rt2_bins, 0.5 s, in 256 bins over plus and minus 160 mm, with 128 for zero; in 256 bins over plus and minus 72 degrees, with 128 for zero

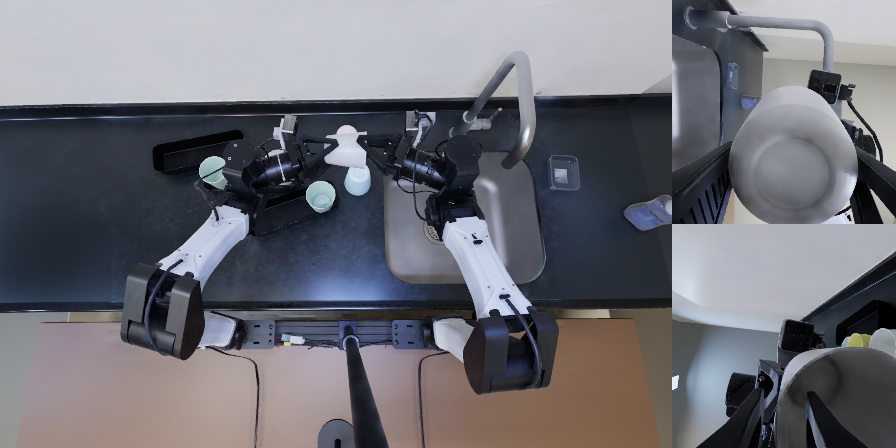R 385 -65 298, 42 90 -6, 9 -11 -99, 25. L 384 -3 265, 31 -95 -2, 2 -2 100, 61. Camera 89 -20 875, 23 1 -97, 0 -100 -2

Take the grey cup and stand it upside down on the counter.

0 132 83 128 128 128 126 186 98 148 91 161 121 117 199
